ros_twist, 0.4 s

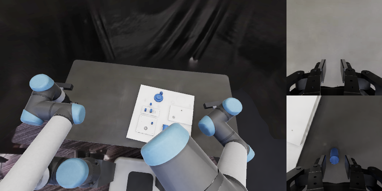R 323 -412 69, 1 -1 -100, 26 -96 1, 31. L 310 381 140, 0 -1 -100, 0 -100 1, 25. Camera 40 -42 951, 44 3 -90, 10 -100 2

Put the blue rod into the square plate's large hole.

right_twist: {linear: {x: 0.000, y: 0.001, z: -0.029}, angular: {x: -0.01, y: 0.01, z: 0.00}}
right_gripper: {position: 0.031}
left_twist: {linear: {x: 0.000, y: 0.000, z: 0.000}, angular: {x: 0.00, y: 0.00, z: 0.00}}
left_gripper: {position: 0.025}
